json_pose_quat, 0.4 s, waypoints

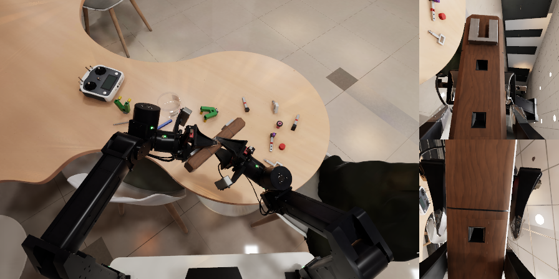R 352 -19 286, 48 81 33, -10 -33 94, 52. L 338 4 292, -1 -95 -32, -9 -32 94, 68. Camera 48 6 877, 48 -1 -88, -3 -100 -1
{"right": {"position": [0.352, -0.019, 0.286], "rotation": [0.183, 0.178, 0.549, 0.796], "gripper": 0.052}, "left": {"position": [0.338, 0.004, 0.292], "rotation": [0.582, 0.812, -0.039, 0.024], "gripper": 0.068}}

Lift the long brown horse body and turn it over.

{"right": {"gripper": 0.041}, "left": {"position": [0.339, 0.005, 0.291], "rotation": [0.579, 0.814, -0.037, 0.027]}}
